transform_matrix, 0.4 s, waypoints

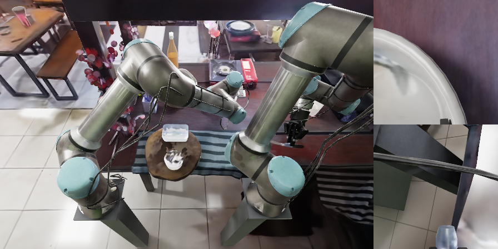R 260 -521 107, -61 19 -77, 79 20 -58, 19. L 561 -239 52, 35 0 -94, -94 0 -35, 3. Camera -265 -13 901, 63 0 -78, -1 -100 0
right matrix: -0.041 0.789 -0.613 0.260 0.960 0.200 0.194 -0.521 0.276 -0.580 -0.766 0.107; gripper: 0.019
left matrix: -0.005 -0.939 0.345 0.561 -1.000 0.004 -0.003 -0.239 0.002 -0.345 -0.939 0.052; gripper: 0.003

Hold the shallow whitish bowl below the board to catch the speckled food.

right matrix: -0.172 0.980 -0.102 0.277 0.984 0.176 0.029 -0.537 0.046 -0.096 -0.994 0.063; gripper: 0.000
left matrix: 0.001 -0.940 0.342 0.561 -1.000 -0.001 0.000 -0.239 0.000 -0.342 -0.940 0.052; gripper: 0.000
